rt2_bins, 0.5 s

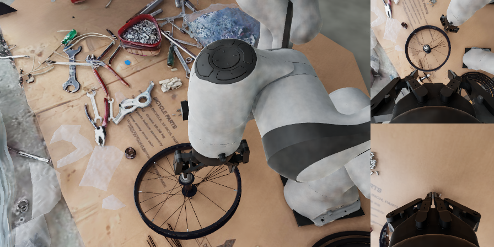R 233 22 26, 1 -1 -100, -84 55 -1, 6. L 328 231 299, -2 -2 -100, -100 -2 2, 85. Camera 418 468 861, -9 -54 -84, -99 15 0

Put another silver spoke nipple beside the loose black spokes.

0 128 128 127 128 128 128 254 128 128 128 128 128 128 0
